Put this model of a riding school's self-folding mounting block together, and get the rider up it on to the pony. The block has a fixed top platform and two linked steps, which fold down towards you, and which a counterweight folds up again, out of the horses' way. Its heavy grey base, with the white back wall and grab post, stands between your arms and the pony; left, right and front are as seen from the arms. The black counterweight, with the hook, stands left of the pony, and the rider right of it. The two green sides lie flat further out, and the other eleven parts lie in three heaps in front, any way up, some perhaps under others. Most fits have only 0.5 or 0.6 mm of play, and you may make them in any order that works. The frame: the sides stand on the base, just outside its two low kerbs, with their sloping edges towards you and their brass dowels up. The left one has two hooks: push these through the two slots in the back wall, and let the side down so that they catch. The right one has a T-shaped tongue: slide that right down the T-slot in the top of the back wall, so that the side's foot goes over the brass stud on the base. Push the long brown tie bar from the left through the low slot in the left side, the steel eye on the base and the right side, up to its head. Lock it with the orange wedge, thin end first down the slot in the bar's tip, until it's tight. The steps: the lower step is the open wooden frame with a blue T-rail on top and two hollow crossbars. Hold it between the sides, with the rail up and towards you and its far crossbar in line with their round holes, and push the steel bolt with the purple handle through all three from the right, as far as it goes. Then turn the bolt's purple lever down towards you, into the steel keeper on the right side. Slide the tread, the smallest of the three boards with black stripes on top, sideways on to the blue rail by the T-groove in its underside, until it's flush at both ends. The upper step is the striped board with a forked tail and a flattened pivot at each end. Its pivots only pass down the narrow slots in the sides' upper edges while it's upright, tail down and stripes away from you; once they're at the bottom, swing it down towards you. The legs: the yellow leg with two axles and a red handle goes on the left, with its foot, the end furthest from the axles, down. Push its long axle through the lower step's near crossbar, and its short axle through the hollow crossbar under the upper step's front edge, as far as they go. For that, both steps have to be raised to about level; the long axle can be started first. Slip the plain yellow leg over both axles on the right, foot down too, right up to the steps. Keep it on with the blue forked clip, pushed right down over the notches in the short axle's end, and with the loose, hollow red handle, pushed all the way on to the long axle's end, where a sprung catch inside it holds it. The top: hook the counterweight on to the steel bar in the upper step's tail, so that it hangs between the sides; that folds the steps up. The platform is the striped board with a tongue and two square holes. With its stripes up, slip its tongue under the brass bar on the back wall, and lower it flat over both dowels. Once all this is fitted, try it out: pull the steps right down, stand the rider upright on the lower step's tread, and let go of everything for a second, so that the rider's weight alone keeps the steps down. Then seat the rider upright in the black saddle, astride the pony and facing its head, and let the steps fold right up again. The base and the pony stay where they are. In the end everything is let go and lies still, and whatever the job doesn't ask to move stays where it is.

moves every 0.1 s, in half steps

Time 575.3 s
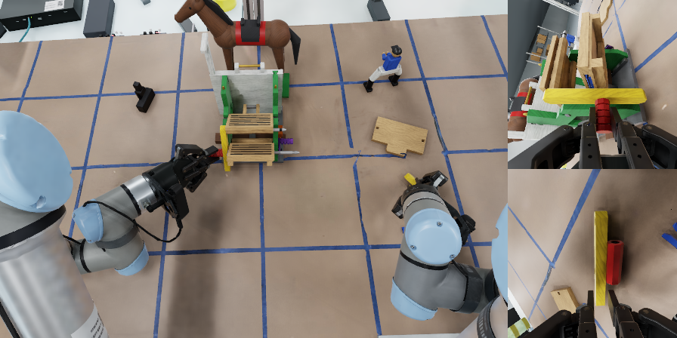C565 R592688324532576557438562452019 L473674342573530562499590457020

R506510506
R506510506
R505508504
R503508505
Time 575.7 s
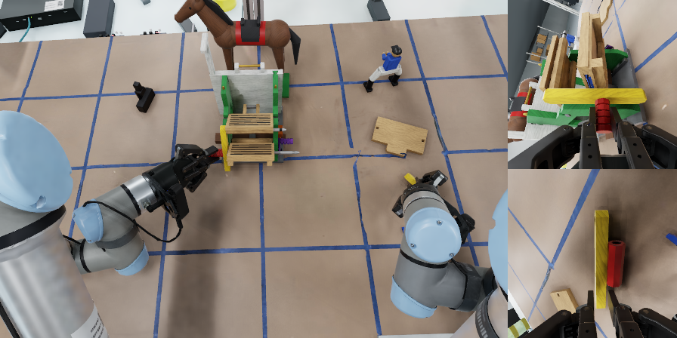C565 R593689325532576557438562452019 L473674342573530562499590457020

R503508505
R503508505
R503508505
R503508505
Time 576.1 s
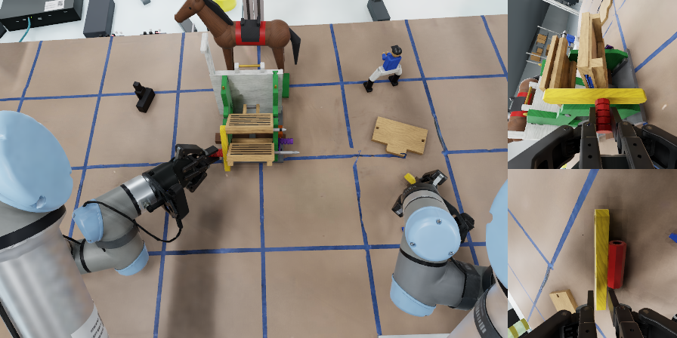C565 R593690325532576557438562452019 L473674342573530562499590457020

R503506505
R503506505
R502506503
R502508503
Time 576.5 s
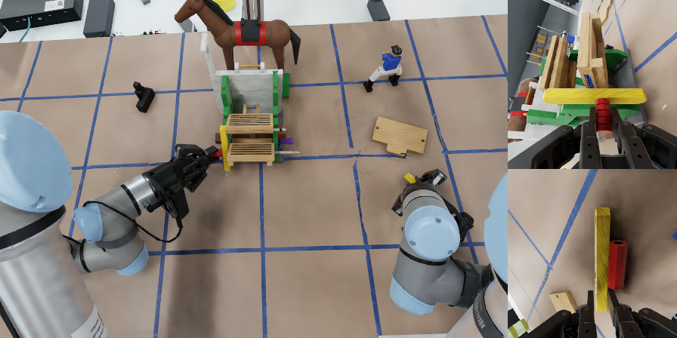C565 R593690326532576557438562452019 L473674342573530562499590457020

R502506503
R501504502
hold
hold
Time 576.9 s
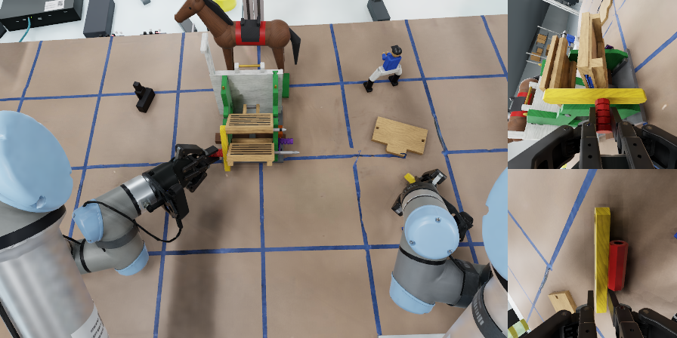C565 R593691326532576557438562452019 L473674342573530562499590457020

hold
R502502499501500502480
R502502499501500502480
R502502499501500502480
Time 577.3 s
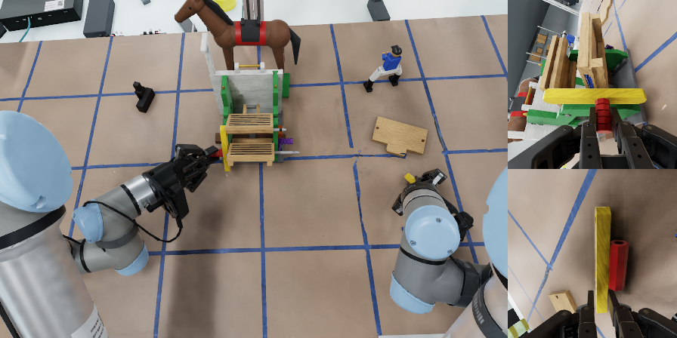C565 R593691326532576557438562453016 L473674342573530562499590457020

hold
R499502498498500501487
R499502498498500501487
R499502498498500501487
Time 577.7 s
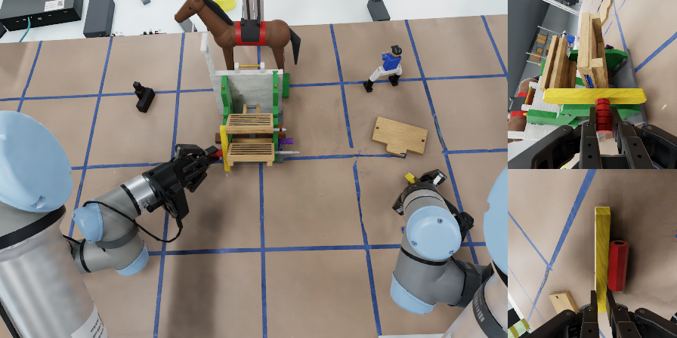C565 R594691326532576557437562453012 L473674342573530562499590457020

hold
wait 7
R499490498
R499478498
R499472498
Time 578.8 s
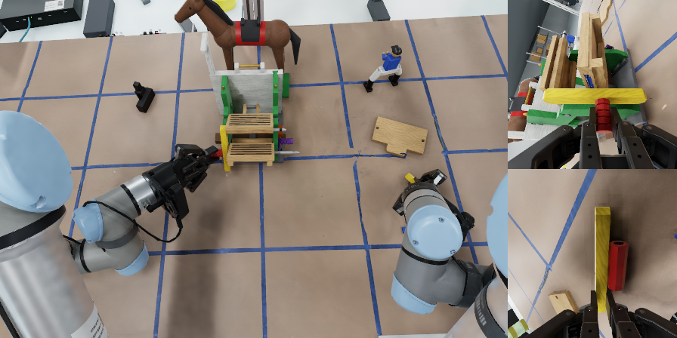C565 R594690326531576557437561452012 L473674342573530562499590457020

R500462500
R500458500
R500454500
R500456500
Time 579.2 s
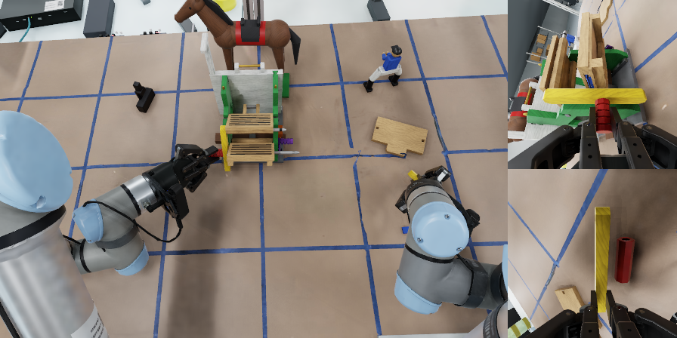C565 R594686326531576557437561452012 L473674342573530562499590457020

R500458500
R500458500
R500468500
R501476502
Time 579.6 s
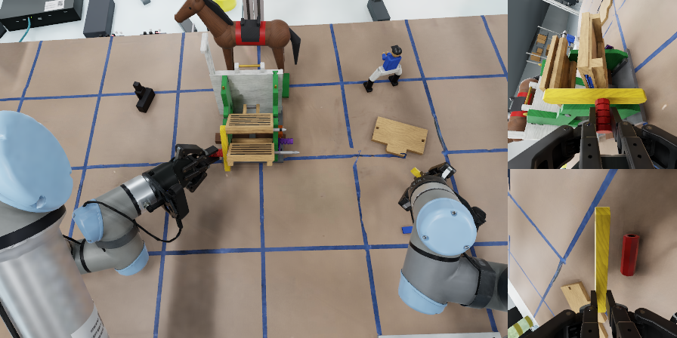C565 R594681326531576557437561452012 L473674342573530562499590457020

R501486502
R501492502
R499494503
R499496503
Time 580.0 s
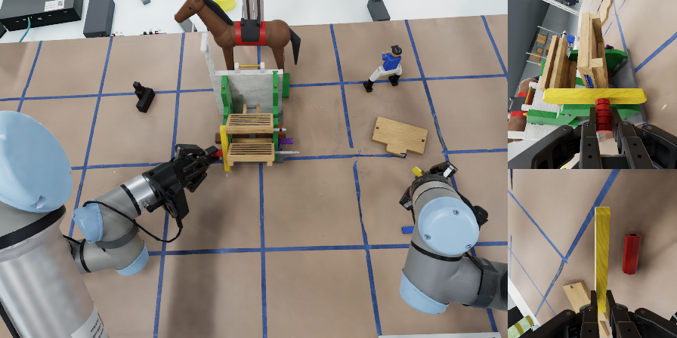C565 R594680326531576557437561452012 L473674342573530562499590457020

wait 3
R498498501501498497490
R493496504499494494490
R486496508497486490490
R476498511496476484490
R466498517493466479490
